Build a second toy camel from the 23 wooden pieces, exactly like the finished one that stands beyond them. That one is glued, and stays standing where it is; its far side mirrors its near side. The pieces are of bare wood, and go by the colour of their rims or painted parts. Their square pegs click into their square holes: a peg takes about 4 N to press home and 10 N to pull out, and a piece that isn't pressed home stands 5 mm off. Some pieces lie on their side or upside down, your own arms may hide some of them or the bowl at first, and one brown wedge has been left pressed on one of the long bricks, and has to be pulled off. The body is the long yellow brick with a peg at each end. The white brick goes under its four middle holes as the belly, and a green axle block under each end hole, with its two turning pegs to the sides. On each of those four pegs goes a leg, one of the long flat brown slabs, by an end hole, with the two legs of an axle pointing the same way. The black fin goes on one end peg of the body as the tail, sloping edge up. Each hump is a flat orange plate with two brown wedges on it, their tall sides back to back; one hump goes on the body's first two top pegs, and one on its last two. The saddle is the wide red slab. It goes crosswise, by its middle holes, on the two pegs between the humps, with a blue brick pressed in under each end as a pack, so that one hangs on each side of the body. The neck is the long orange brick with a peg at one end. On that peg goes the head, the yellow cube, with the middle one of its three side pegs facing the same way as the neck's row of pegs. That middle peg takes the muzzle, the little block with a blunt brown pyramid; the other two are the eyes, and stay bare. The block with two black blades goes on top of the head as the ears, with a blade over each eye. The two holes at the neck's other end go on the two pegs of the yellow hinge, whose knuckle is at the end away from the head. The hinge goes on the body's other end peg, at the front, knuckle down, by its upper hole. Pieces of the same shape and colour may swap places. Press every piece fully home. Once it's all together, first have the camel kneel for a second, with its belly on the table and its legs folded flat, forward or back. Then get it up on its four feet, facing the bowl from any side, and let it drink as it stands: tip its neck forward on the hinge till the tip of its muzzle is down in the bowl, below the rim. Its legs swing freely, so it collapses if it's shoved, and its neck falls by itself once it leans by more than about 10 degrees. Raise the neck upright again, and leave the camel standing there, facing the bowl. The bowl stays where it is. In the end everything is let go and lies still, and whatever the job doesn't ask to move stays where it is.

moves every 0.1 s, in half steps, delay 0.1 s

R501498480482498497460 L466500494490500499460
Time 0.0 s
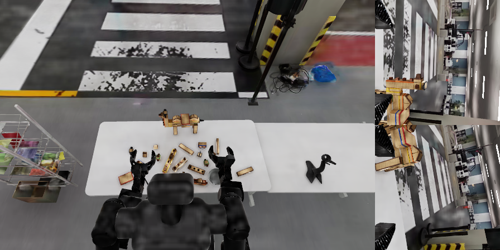C558 R557796397496520598598518500097e558770248 L438787385503507600600498497097e420768237

R502494462464496494460 L431500488478500499460
R505468424449494489460e576480491 L397492462460502501460e408462476
R505462393437494488468e564492524 L384488439446502499470e399456482
R506454373433490484484 L397476422440504502484
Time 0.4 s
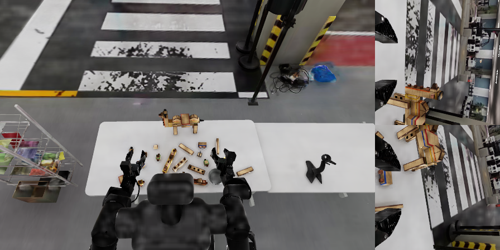C558 R557797385494549587599516498057e564769248 L424790379506532595600493496056e411765235

R515448359427490483492e559512637 L412474415436502502492
R509454397449492485500e573498610 L443472450462502504500
R517454363430484478500e702416591 L456470441454502503500e482538627
R523438334416480475500e793316593 L465480422440502500500
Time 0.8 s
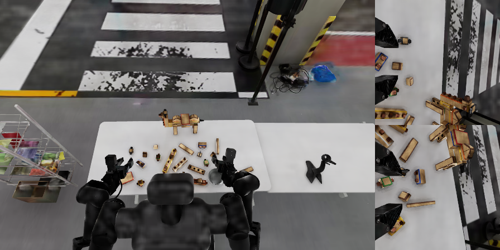C558 R554795372494571570599514494046e572768258 L412789365509564576599490497045e400763242

R531444330406480474500e808256611 L490478408424504501500e284354600
R541466323392484473500e777222631 L511478383406508500500e246272606
R552488346404490472500e710250613 L537488383402506500500e268246625
R564502380426498471500e640294585 L551502387400500504500e309236651
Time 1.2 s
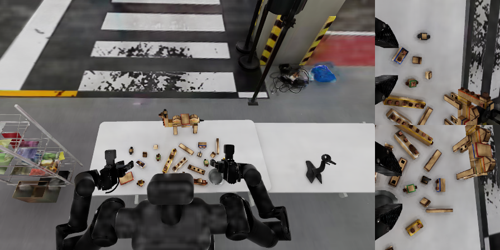C558 R550787359489586550599511503046e601751268 L417785359515578561599485494045e382753255

R558504428456504475500e571370548 L522514404419494511500e375294620
R527504480487502489500 L481524429445490518500e438368568
R500504496 L477514479485496511500
hold
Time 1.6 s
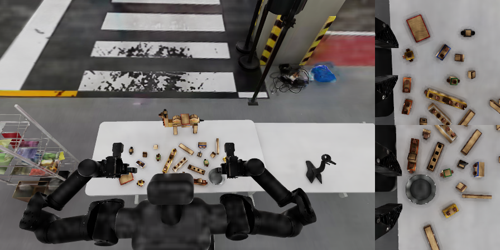C558 R558787347500597526600500501046e616728277 L422786346512596526599488501045e361724271

hold
hold
R494508502502482502500 L514508503506516496500
R488518503506464504500 L530516504510532493500
R478540505508448505500e501498508 L569534506513544489500
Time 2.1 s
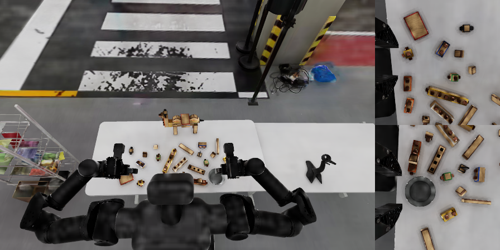C558 R557788347497596526600501506046e616728277 L423787346514595527599487496045e361725271

R464558506509436509500e489524513 L599550510517554487500
R462572502508432507500 L617556507515556487500e551588541
R452576503509434509500 L615554509513552487500e555578543
R442576504509434511500e508482501 L617556507513550487500
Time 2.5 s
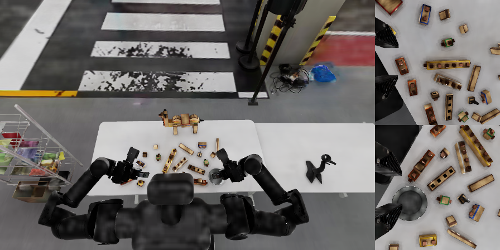C558 R551801348479594527585504553046e613735279 L443798348533590529587482455045e370740277

R442580508513426511500e541420515 L617558505513550489500
R457568489506436506500e539424516 L574528499508528494500e516510523
R446586473506422508500e521450523 L576528497507530492500e500490530
R442600476506418508500 L591552506514542493500
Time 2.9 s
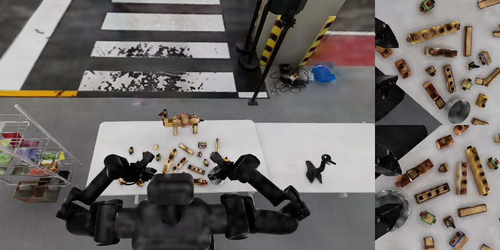C558 R543812352465590525562503578046e614733281 L461808350547585525570482431045e379751284

R444618478506418508500 L618562494511550489500
R449624483506422508500 L618564494511548489500
R467594486500458504500 L610568497511548491500
R486558497498490500500 L610570495511548491500
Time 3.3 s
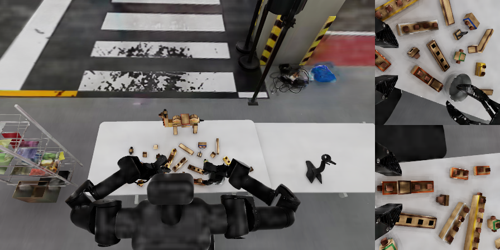C558 R532833350451587507514500599046e611737285 L483820352559579516543486411045e384752293

R492522503 L606572497513548491500
R496506500 L602574499513550491500
L592582500513552491500
L584588501515552491500
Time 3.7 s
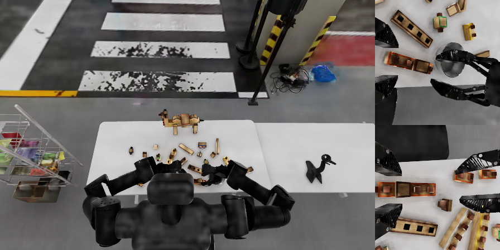C558 R531838350451587506512500599046e608741287 L506833352569572501507495400045e397756304

L548572501508530497500
L518552501500508502500
L504524502
L504506498
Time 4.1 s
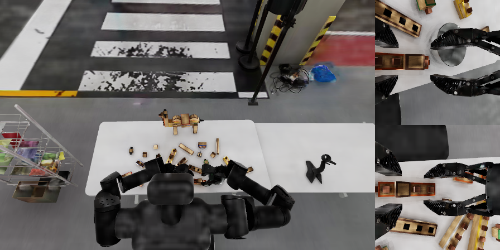C558 R531838350451587506512500599046e608741287 L515845352570571492489500401045e410759309

hold
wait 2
R494518500 L510516499
R488532501 L514528499
R490528497 L510528495
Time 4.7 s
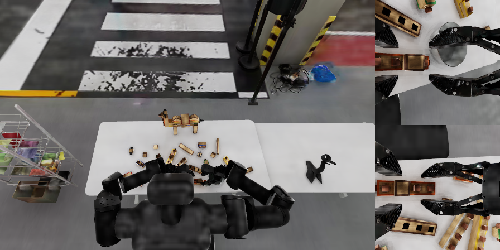C558 R530840350451587506511500599046e607742287 L517847352570571492488500401045e412760310

R492522501 L506524498
R494520502 L508522499502500500500
R492520501 L508520499
R496514500 L504514498
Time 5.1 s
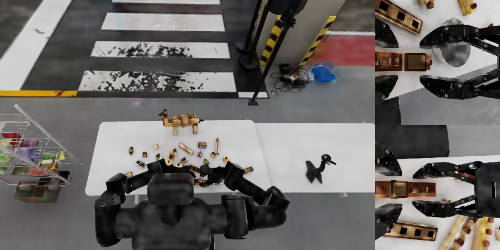C558 R528845350451587506511500599046e605746287 L518852352570571492488500401045e416762309

R496512500 L504512500
R496512500 L506514500
R496512500500502502500 L506514498
R496512502 L504512498
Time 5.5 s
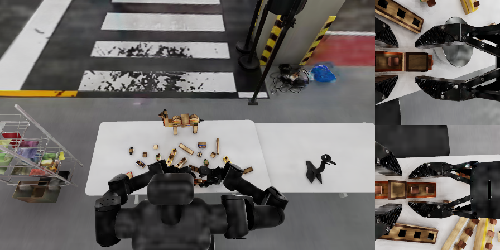C558 R527847350451587506511500599046e603747288 L519854351570571492488500401045e418762309

R498512500 L502510500
R498508498 L502506500
hold
hold
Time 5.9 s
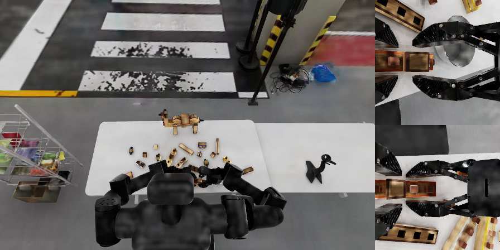C558 R527849350450586506512500599046e603748288 L520856351570571492488500401045e419763309

hold
hold
R500500498500500500471 L500500500500500500471
R500500498500500500471 L500500500500500500471
R500500498500500500478 L500500500500500500478
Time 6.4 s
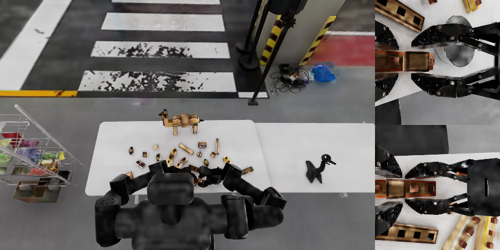C558 R527849350450586506512500599035e603748288 L520856351570571492489500401035e419763309

R502500500500500500487 L500500498500502500486
R502500500500500500487 L500500500500502500486
R500500500500500500487 L500500500500500500486
hold
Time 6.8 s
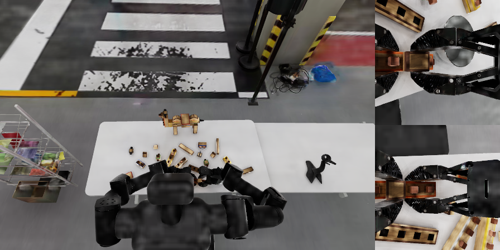C558 R527849350450586506512500599031e603748288 L520856351570571492488500401031e420763309

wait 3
R500494500
R500490500
R500486500
R498484502
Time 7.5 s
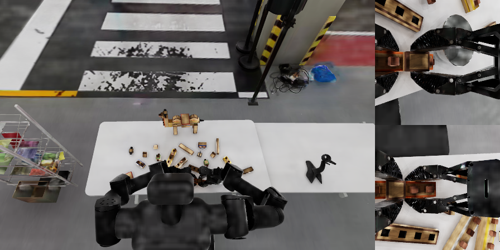C558 R528848350451587506512500599031e603748287 L520855351571570492488501401031e420763309

R496480502 L494504502
R494478502 L492506503
R490472505 L490508503
R488470505 L488510503
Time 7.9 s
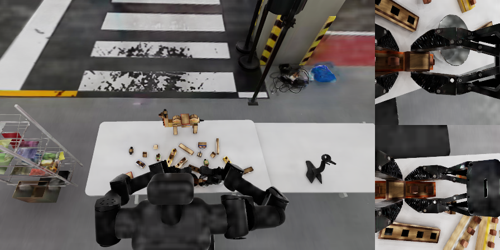C558 R528846350451587506513500599031e604746287 L521855351571570492488501401031e420763309

R498484502
R500492502
R498496502
hold
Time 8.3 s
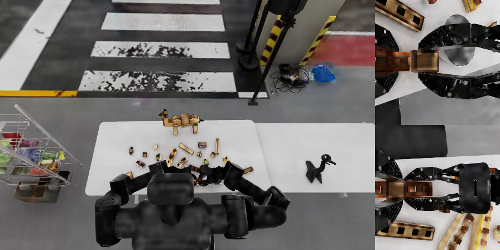C558 R527843350450587506512500599031e605745287 L520856351570571492488500401031e419763309

hold
R498498502
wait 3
L500500502500500500517
L500500500500500500517
L500500500500500500514
L502498500500500500506
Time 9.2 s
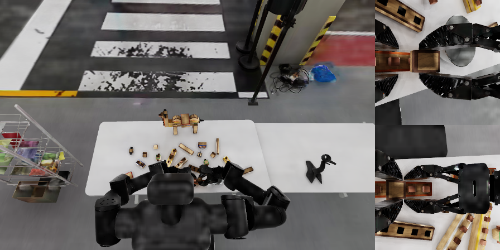C558 R527843350450586506512500599031e605745287 L520856351570571492488500401043e419763309

hold
hold
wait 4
R502484500 L494488500
R502470500 L488476501
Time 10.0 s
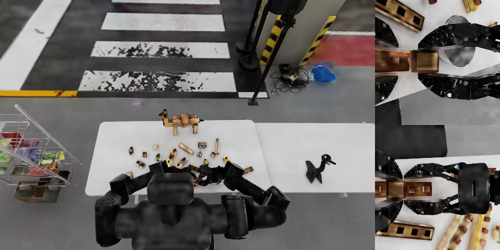C558 R527842350450586506512500599031e605745287 L520855351570571492488500401047e418762309

R502454500 L476456506
R502446498 L470442506500496500500
R488436499 L438442526502484500500
R472428498502504500490 L412448538502476498500
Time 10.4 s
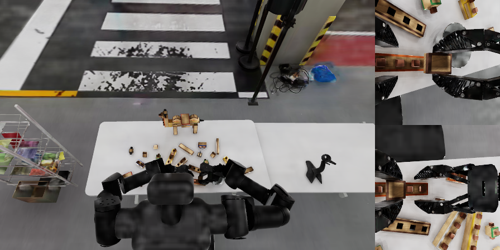C558 R527833350450587506513500599031e607742288 L513847353570571495492500400047e409760308

R424452495502506500490 L393466547500474500500
R389480493502506500490 L395474547500474498500
R363504485498506504490 L393482551500474498500
R367518486500506504490 L391488551500474500500
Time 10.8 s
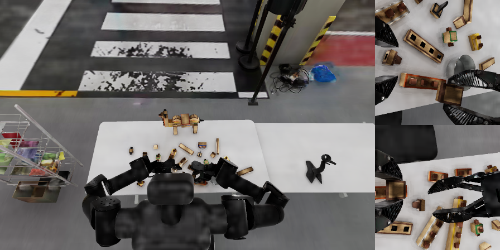C558 R512826350452587509518499598031e601748291 L492840363570571508511501401047e394755303

R373534486500506502490 L393492555500474500500
R379546484498506500490 L391492555500474500500e466488470
R393564487498506500490 L385498555500472500500e470490470
R403578488498506500490 L385500553500472500500
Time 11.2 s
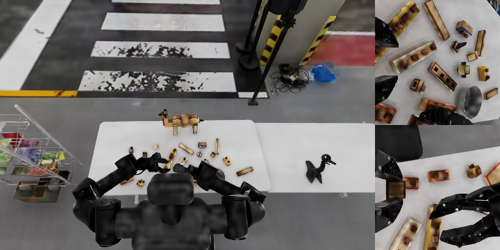C558 R487833348451586512523499597031e583762295 L470837375567571522529501404047e385751298

R449572487 L405502546500472500500
R483558485e473518482 L424502537500472500500
R506534496e491508485 L461504515498484500500
R501514490 L484506501
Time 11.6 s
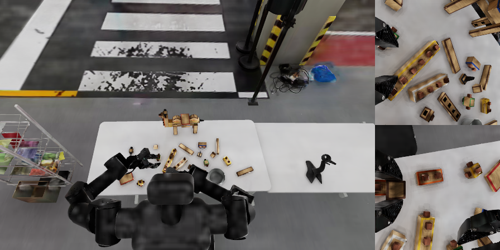C558 R477844348451586514525499597031e572767295 L454837383563570533546502411047e381749294

R500502496 L500504498
R500502496 L500504498
R500502496 L500504498
R500504496
R502504496
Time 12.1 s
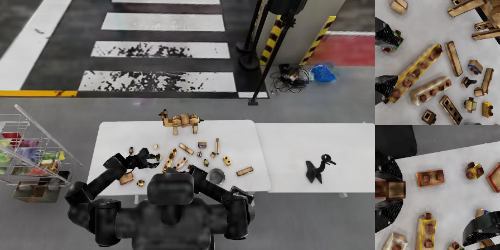C558 R477846347451586513525500597031e571768294 L452838384562571534548501412047e381749294

hold
hold
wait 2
R498506500
R498510502
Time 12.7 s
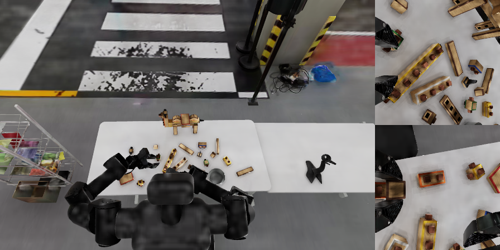C558 R477846347451586513525500597031e571768294 L452838384562571534548501412047e381749294

R498512502
R498512502
R496510502
R498506502
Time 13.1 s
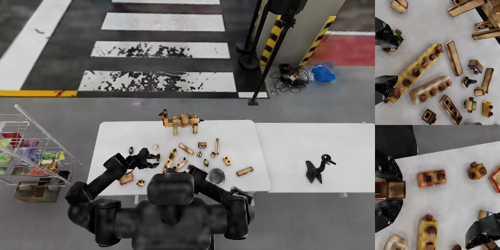C558 R477849347451586512525500597031e571768294 L452838384562571534548501412047e381749294

hold
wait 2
R500502500
R500502500500502500490
R502504500
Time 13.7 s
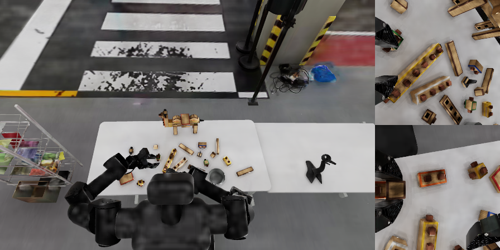C558 R477849347451586513525500597031e570768294 L452838384562571534548501412047e381749294

R502504498
R502504500
R500504500
R500506500
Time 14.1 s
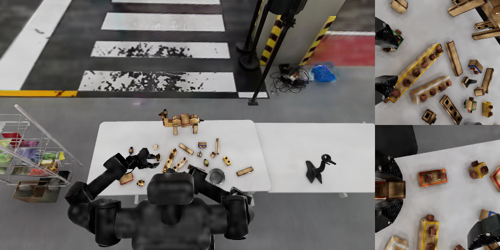C558 R477850347452587513526500597031e570768293 L452838384562571534548501412047e381749294

R500504500
R502506498
R500506498
R500504498
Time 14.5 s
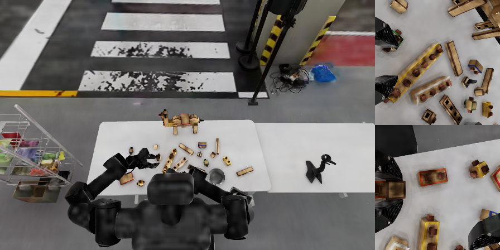C558 R477851347451586513526500597031e570769293 L452838384562571534548501412047e381749294

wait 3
R502504498
R502506498
R502508498
R504508498
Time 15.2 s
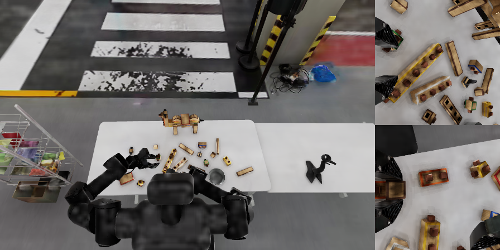C558 R477851347451586513526500597031e570769293 L452838384562571534548501412047e381749294

R504510496
R506512496
R508514495
R508514494498502496490
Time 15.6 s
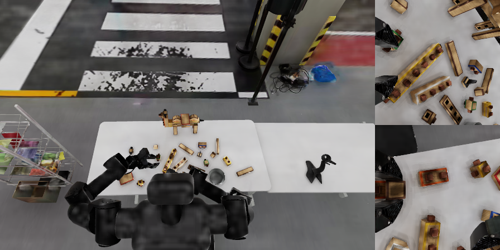C558 R477852347451586513526500597031e570769293 L452838384562571534548501412047e381749294

R508512494
R508510494
R504506496500500500490
R502502498
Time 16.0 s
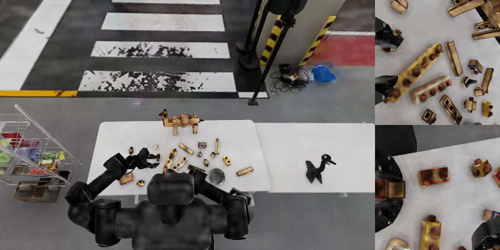C558 R477853347451586514526500596031e569769293 L452838384562571534548501412047e381749294

R502500500
R500500500
hold
hold
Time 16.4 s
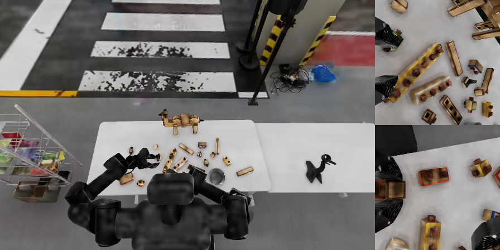C558 R477853347451586514526500596031e569769293 L452838384562571534548501412047e381749294

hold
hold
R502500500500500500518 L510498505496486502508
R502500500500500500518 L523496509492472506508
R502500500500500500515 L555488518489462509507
